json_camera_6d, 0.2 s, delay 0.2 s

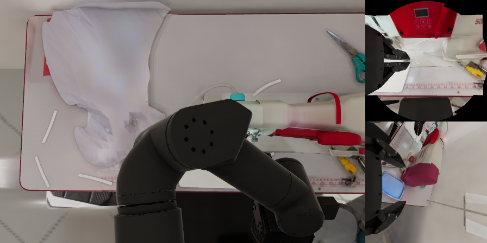R 653 90 623, -30 -69 66, 93 -37 2, 108. L 213 96 763, 7 -47 88, -4 88 47, 9. Camera 850, -3 -7 -100
{"right": {"position": [0.653, 0.090, 0.623], "rotation": [-0.228, -0.616, -0.754, 0.928, -0.373, 0.023], "gripper": 0.108}, "left": {"position": [0.213, 0.096, 0.763], "rotation": [0.997, 0.063, -0.043, -0.035, 0.879, 0.475], "gripper": 0.009}}

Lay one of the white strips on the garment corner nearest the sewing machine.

{"right": {"position": [0.653, 0.090, 0.623], "rotation": [-0.228, -0.616, -0.754, 0.928, -0.373, 0.023], "gripper": 0.108}, "left": {"position": [0.224, 0.078, 0.774], "rotation": [0.998, 0.059, -0.007, -0.048, 0.868, 0.493], "gripper": 0.000}}
